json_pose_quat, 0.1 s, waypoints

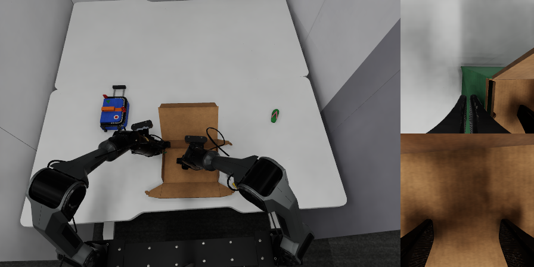R 301 -38 16, 21 -4 -98, -12 -99 2, 60. L 346 105 61, 21 -30 -93, 0 -95 31, 2. Camera -21 -36 939, 44 -2 -90, -5 -100 -1
{"right": {"position": [0.301, -0.038, 0.016], "rotation": [0.016, 0.993, -0.057, 0.107], "gripper": 0.060}, "left": {"position": [0.346, 0.105, 0.061], "rotation": [0.156, 0.982, 0.019, 0.105], "gripper": 0.002}}

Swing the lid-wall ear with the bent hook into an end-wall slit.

{"right": {"position": [0.293, -0.041, -0.001], "rotation": [0.028, 0.994, -0.055, 0.092]}, "left": {"position": [0.348, 0.121, 0.064], "rotation": [0.158, 0.982, 0.005, 0.105], "gripper": 0.001}}
